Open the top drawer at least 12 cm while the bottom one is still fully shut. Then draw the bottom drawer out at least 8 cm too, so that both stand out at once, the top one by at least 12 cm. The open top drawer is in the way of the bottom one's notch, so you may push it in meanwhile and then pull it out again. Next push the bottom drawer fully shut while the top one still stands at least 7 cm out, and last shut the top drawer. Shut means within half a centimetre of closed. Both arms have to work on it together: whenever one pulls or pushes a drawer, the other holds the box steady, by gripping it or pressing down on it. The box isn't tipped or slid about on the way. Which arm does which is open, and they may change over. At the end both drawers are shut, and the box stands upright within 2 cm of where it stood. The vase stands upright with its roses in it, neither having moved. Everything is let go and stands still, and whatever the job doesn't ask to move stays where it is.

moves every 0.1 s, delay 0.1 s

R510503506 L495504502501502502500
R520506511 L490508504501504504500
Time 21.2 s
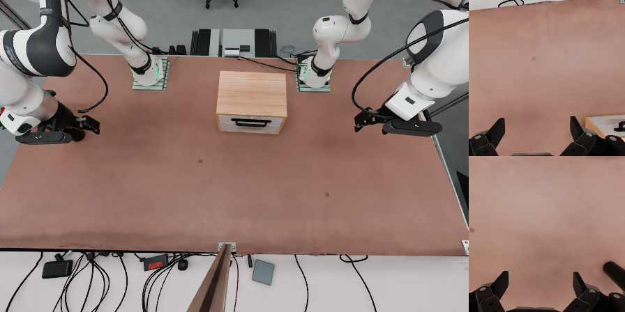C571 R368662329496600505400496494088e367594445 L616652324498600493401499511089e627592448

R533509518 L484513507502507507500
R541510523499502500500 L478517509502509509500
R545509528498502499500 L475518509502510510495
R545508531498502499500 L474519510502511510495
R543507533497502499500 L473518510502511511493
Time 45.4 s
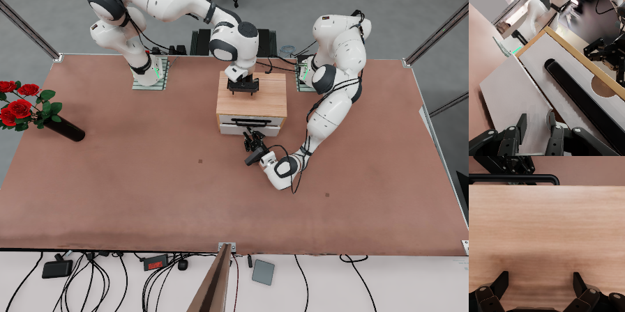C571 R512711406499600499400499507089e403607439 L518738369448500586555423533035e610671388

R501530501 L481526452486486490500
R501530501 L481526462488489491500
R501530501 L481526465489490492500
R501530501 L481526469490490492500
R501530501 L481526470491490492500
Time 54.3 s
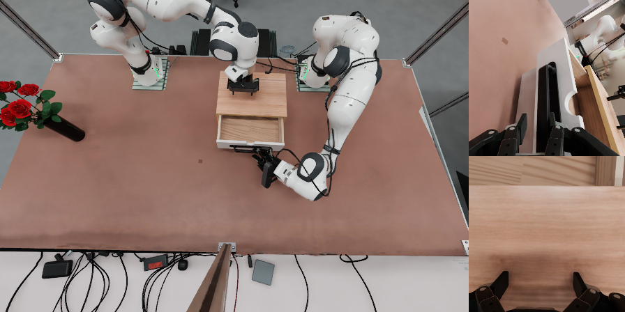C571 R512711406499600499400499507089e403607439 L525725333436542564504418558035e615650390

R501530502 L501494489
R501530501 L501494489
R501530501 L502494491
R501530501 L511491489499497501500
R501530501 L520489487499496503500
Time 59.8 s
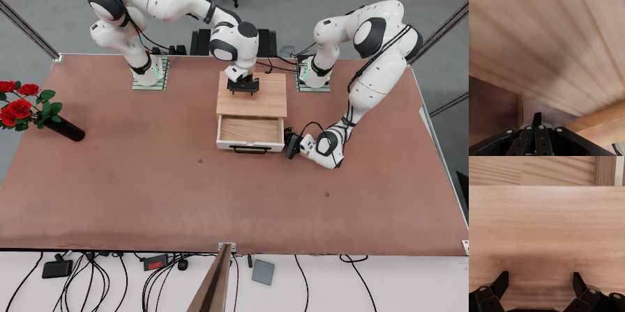C571 R512711406499600499400499507089e403607439 L558746371432537563518425563000e634628399

R501530502 L497501452504499501500
R501530502 L497505443505499500500
R501530501 L498509441505499500500
R501530502 L499513441506499499500
R501530502 L500516442505500498500
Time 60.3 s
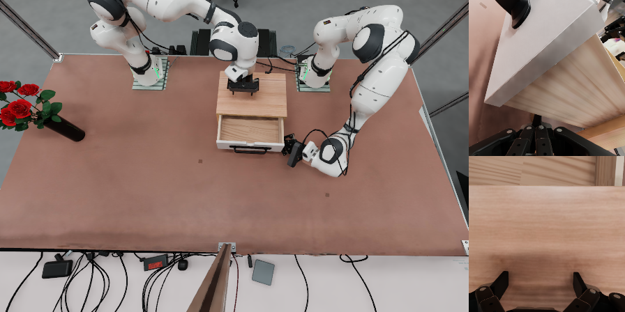C571 R512711406499600499400499507089e403607439 L557741357429535560518426565000e634632396

R501530502 L500518443505501498500
R501530502 L500517445505501497500
R501530502 L500516446505502496500
R501530501 L499509450504503496500
R501530502 L498502454504504496500
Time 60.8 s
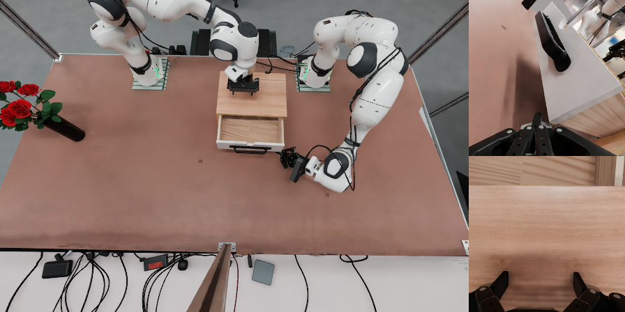C571 R512711406499600499400499507089e403607439 L556739339426533559518425564000e634644390

R501530502 L497492465503505495500
R501530502 L497485475503505495500
R501530501 L497479485503506494500
R501530502 L497475492503506494500
R501530502 L498478501503506494500
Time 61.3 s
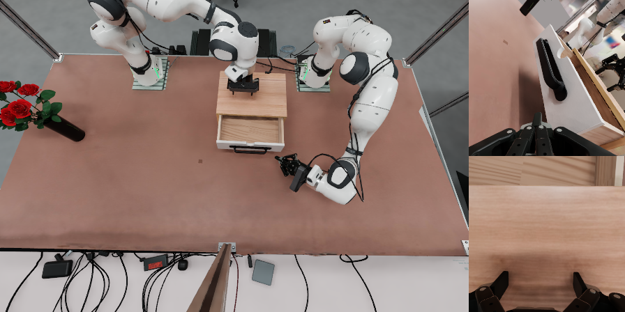C571 R512711406499600499400499507089e403607439 L553728328427532561520425563000e631651388

R501530502 L499482509503506494500
R501530502 L501492521503505494500
R501530502 L503500530503503493500
R501530502 L506507541503502493500
R501530502 L509511547502501494500
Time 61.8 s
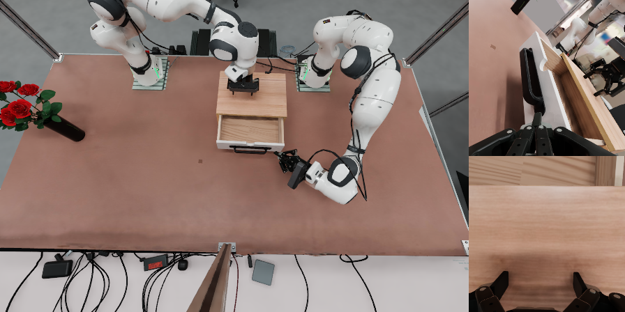C571 R512711406499600499400499507089e403607439 L550719332430532564523424561000e630646390

R501530501 L511511551501501496500
R501530502 L512510556501501497500
R501530502 L511509559502501497500
R501530502 L511509560502501498500
R501530502 L510507559
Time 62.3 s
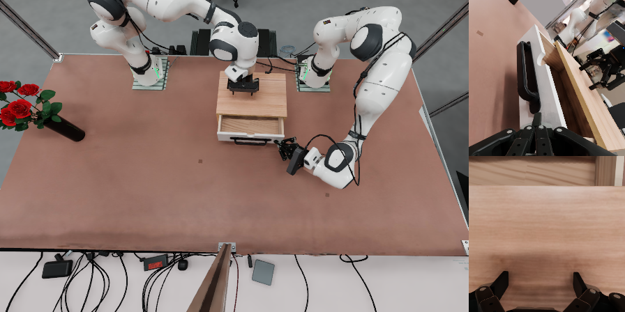C571 R512711406499600499400499507089e403607439 L552720348432534565521424562000e632630397

R501530502 L509507555
R501530502 L507506542
R501530502 L506505536
R501530502 L505504530
R501530502 L503504523
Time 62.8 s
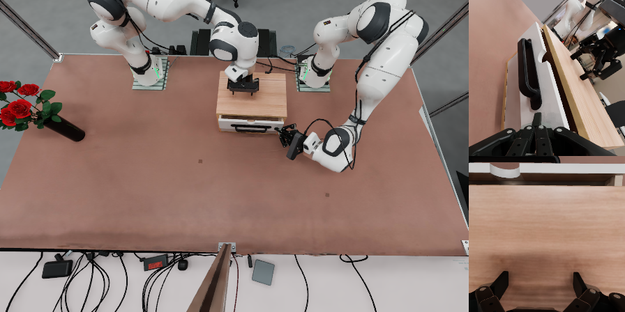C571 R512711406499600499400499507089e403607439 L554720364433534565520423561000e633619404

R501530502 L503503520
R501530502 L502503517
R501530502 L501503514
R501530502 L501502509
R501530502 L500502508
